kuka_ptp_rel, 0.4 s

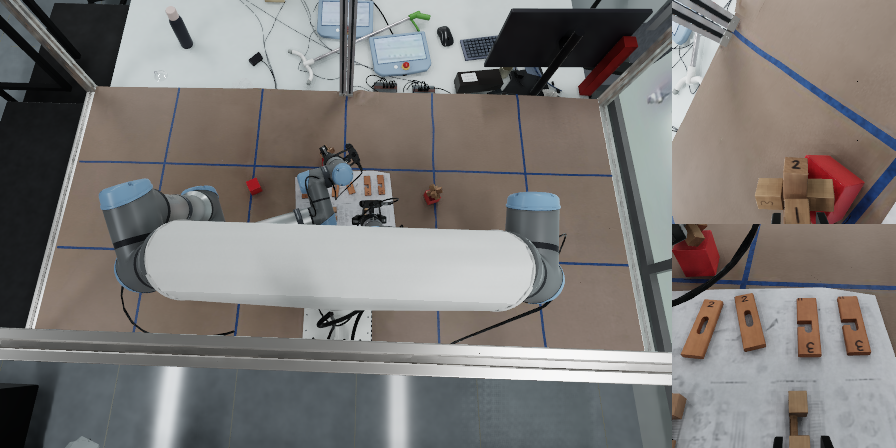R joints 9 -65 107 -82 63 79, 356 -107 75, 55 4 -84, 6 -100 -1, 29. L joints -28 -143 -76 -93 -68 -16, 601 66 108, 61 23 -76, -60 -49 -63, 28. Camera -181 -4 1635, 30 1 -95, 3 -100 -1

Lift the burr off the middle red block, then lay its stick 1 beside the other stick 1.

R: GRIP(28.3)
L: PTP_REL {A1 -0.07, A2 -0.08, A3 0.62, A4 -0.56, A5 -0.06, A6 0.06}
L: GRIP(28.3)
